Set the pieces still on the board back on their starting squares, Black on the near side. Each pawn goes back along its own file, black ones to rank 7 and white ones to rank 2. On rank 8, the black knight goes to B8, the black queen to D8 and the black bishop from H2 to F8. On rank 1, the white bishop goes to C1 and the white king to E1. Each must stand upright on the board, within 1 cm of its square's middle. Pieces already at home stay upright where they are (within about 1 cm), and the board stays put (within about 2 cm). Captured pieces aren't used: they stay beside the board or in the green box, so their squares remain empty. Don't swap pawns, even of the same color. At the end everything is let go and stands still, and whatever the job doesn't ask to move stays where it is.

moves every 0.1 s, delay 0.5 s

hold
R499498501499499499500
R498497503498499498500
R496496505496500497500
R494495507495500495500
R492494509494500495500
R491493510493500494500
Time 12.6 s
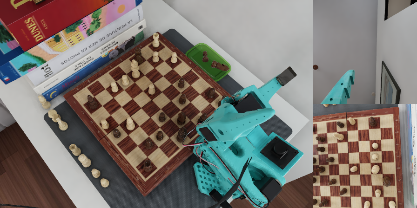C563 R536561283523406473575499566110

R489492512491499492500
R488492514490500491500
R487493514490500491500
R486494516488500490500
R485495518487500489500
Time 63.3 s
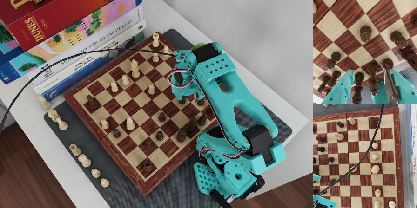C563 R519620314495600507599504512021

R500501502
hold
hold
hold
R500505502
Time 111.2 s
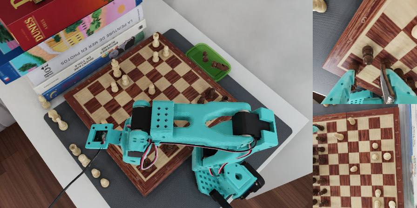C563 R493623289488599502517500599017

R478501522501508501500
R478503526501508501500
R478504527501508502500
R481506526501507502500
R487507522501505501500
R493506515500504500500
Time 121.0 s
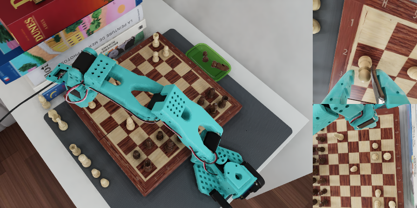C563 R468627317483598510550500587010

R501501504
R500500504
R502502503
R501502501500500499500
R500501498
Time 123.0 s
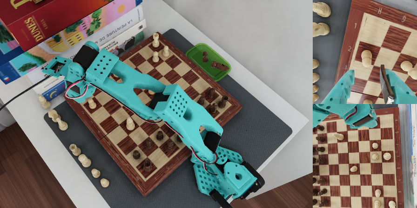C563 R467622318477597512551501586017

R501504500
R501503499
R501503500
R501503500
R500503500
R500502500
R500502500
R501503500
R501504500
R501503500
R500503500
R501503500
R501503500
R500503499
R500502500
R501503500
R501503499
R501502499
R503500499500499499500
R503498498
R503494497501499501500
R503492497501499502500
R505491497502498503500
R505492496502497503500
R507491495502498503500
R508491495502497503500
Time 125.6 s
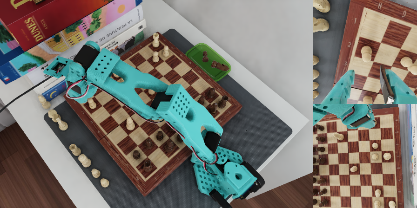C563 R469621317479597511551501586017

R510492494502497503500
R510494494502497503500
R512495493502496503500
R513496493502497503500
R513498492502496503500
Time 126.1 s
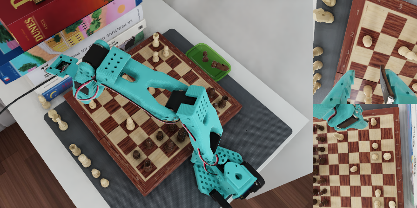C563 R472616315475596513550501587017

R513499492503496503500
R513501493502497504500
R513502494502497504500
R513504493502497503500
R512505493502497503500
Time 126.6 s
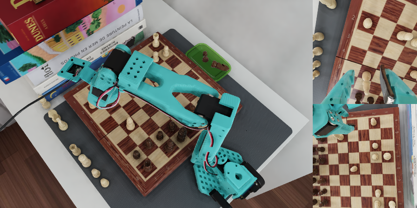C563 R478614311470594515547501589017

R511506494502497502500
R509506495502497502500
R508506496502497503500
R507506497502498502500
R505504498502498502500
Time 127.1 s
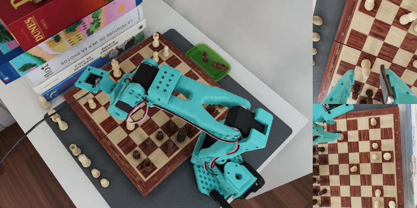C563 R485615307465592516543501590017

R503504498
R501502499
hold
hold
hold
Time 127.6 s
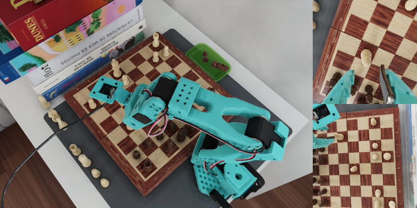C563 R490617305462591517541500591017

hold
hold
hold
hold
R499505501
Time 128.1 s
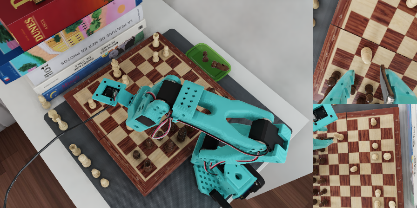C563 R491618304461590517540500592017

R497509501500499499500
R499508500
R499508501
R499510501
R500509500
R500509500
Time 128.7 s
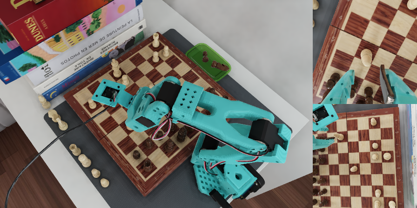C563 R490619304459590518539499592017

R499509501
R500507500
R501506502
R502506503499502498500
R502506503499502498500
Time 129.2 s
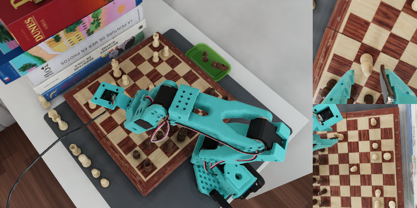C563 R489622305459589518539499592017

R502505503
R502504503499502499500
R503503502499503498483
R503503502499502498483
R502503502499502498490
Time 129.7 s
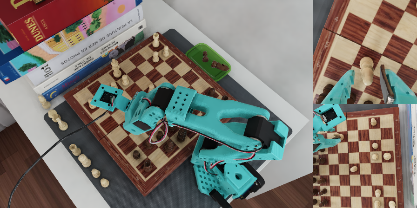C563 R488624305459589518538499592017

R502503502499502498490
R502502502499502499490
R502498502
R502493502500502500490
R502494504
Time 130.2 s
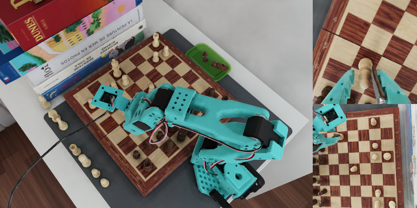C563 R488624305459589518538499592010

R502497505500504500490
R503498505499504499490
R503499506499504499490
R502499506499504499490
R503500505499503499490
R503501503499503498490
R502502502
R502501502
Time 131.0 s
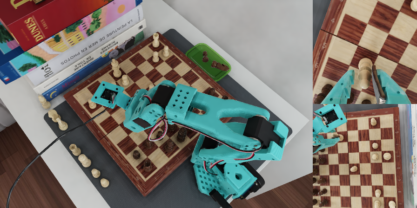C563 R489623306459589519540499592010

R502501501
R503502501
R503502502
R502502501
R502502501
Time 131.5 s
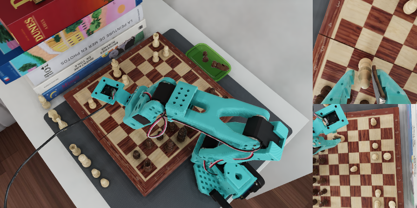C563 R489622308459589520542499591010

R502502501
R502502502
R502502502
R502502501
R502501501
R502501502
R502502502
R503502501
R502501501
R502501501
R502502502
R502502502
R502501501
R502502501
R502502502
R502502502
R502501501
R501500507500504500490
R500499512501506501490
R502499515500508500490
R503500516500508500490
R504501516499508499490
R504501516499508499490
R503500516499508500490
R503501516499508499490
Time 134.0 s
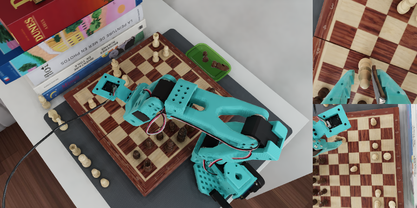C563 R489622310460589522546499589010

R504501516499508499490
R504501516499508500490
R504500516500507500490
R504501516499507499490
R503501515499507499490
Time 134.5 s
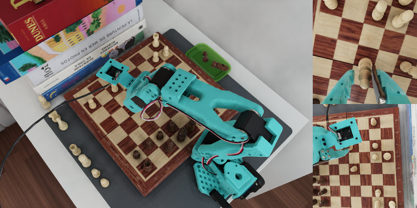C563 R490622316463589526556499583010

R504501515499507500490
R504501516499507500490
R504502516499507500490
R504502516499507500490
R504502516499507500490
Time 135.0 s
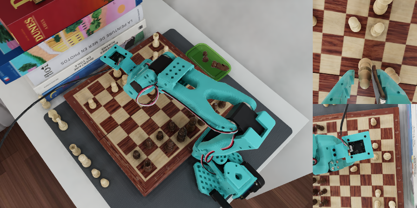C563 R491621323465589530564499577010

R503502516499506500490
R503502515499506500490
R503502515499507500490
R503502515499508501490
R504504515498508500490
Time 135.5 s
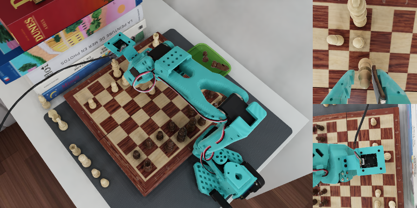C563 R492621330468589534571499570010

R505505514497507499490
R505505513498506499490
R504504514498506500490
R503505514498507500490
R504506514498507500490
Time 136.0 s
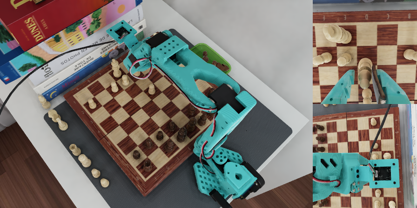C563 R492621337469588537576499565010

R504508513497506499490
R504509513497506499490
R504511509496505499490
R504511506495505498490
R504510503496504499490
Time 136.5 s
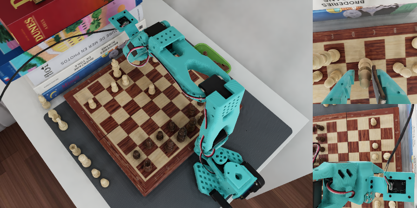C563 R492621344471587540580500560010

R505511502497503499490
R505509501497503499490
R504507501498503499490
R504505501498503500514
R504505501498503499508
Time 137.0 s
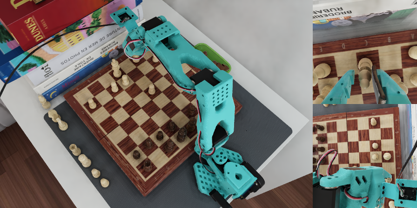C563 R492624348473588539583500556010

R504505501498503499505
R504505501498503500500
R504504501498503500500
R504504501498503500500
R500499500499501500500
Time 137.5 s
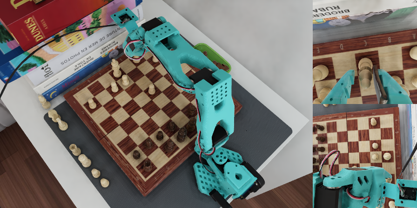C563 R492625349474588539583500556011

R497494498500500501500
R499492497
R502490497
R502486496
R502484496
R502490497
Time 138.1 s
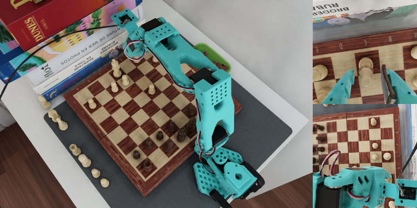C563 R492625348474589538583500556018

R501496499
hold
hold
R502502493497500498500
R508506477490498493500
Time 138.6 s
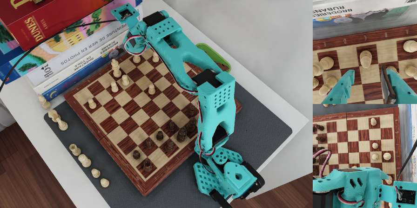C563 R493620347474589538583500556018

R514510461483496487500
R519510453480495485500
R520507456482495486500
R515503470488496490500
R506501487495499496500
R501500497
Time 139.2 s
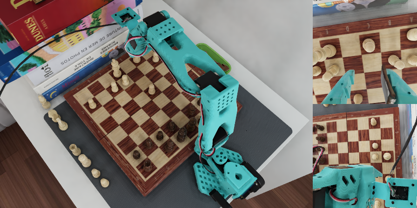C563 R495621341479593530582500558018

hold
hold
hold
hold
R500505500
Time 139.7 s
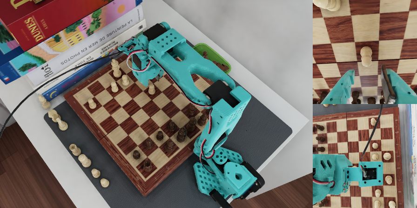C563 R501623326493599508578500563018

R500508500499501499500
R500509500
R499507501
R500507501
R500508501
R500508500
R502507501499502499500
R502506502
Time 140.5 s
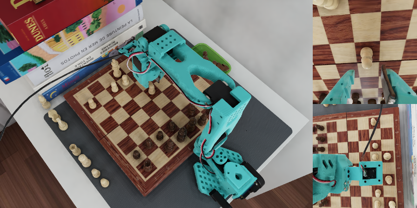C563 R501624326494600507578500563018

R503505503499503499500
R503505502
R503504503
R503503503500502500482
R502503502500502500482
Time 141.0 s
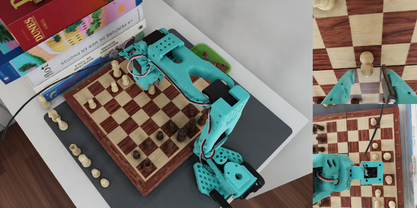C563 R501627326494600507578500562018

R502503502500502500490
R502502501499502500490
R502502501499501499491
R501497502500501500491
R501492503501502501491
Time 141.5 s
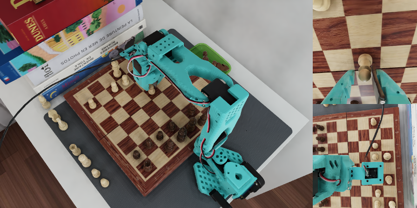C563 R501628326495600506579500562010

R500493504501500500491
R500495504499499499491
R500498504
R501501502
R502501501
R503501501
R502502501
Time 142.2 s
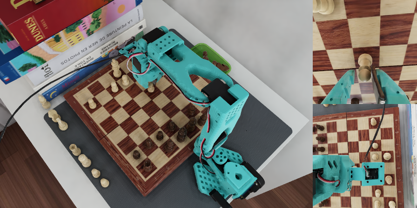C563 R501626327494600507579500562010

R502502501
R502501501
R502502501
R502501502
R502501502
